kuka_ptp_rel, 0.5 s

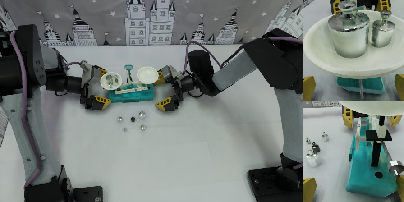R joints 28 132 59 37 -64 -32, 326 28 23, -10 96 -26, 99 10 -2, 91. L joints 6 132 75 -52 70 112, 351 193 28, -1 -95 -32, -100 1 -2, 92. Camera -79 124 653, 51 -11 -85, -11 -99 6

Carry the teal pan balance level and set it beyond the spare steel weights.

R: PTP_REL {A1 -4.37, A2 -8.79, A3 -1.03, A4 -13.30, A5 -3.79, A6 -6.34}
R: GRIP(94.3)
L: PTP_REL {A1 4.26, A2 -4.80, A3 5.19, A4 -13.04, A5 -6.25, A6 4.26}
L: GRIP(94.0)
